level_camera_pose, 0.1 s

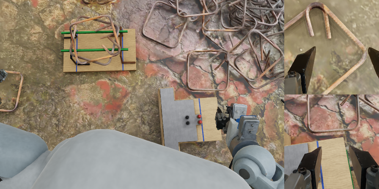R 280 908 119, 3 82 57, 100 0 -5, 34. L -587 1039 265, -33 85 41, 76 -1 64, 63. Camera 1174, 0 98 18, 100 0 0
R570727280503582557600500495034 L353760316467585541576499564063

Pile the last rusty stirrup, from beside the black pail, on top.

R570727280503582557600500495035 L347763314457583537565500576063
